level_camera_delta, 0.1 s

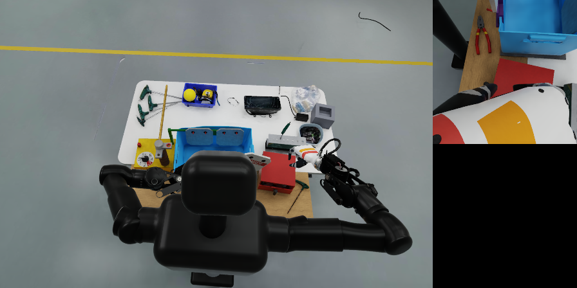R 328 1010 494, -61 79 -2, -6 -2 100, 20, tips -40 130 184, -44 173 202, -47 126 145, -65 132 133, -87 137 128. L 101 988 470, 99 -5 -15, 16 17 97, 7, tips 37 115 196, 39 159 207, 41 119 149, 61 124 139, 84 127 136. Camera 1284, 1 87 50, 100 -2 0

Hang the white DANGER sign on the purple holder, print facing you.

R502504497498500499508t500500500i500500500 L481514474490499489493
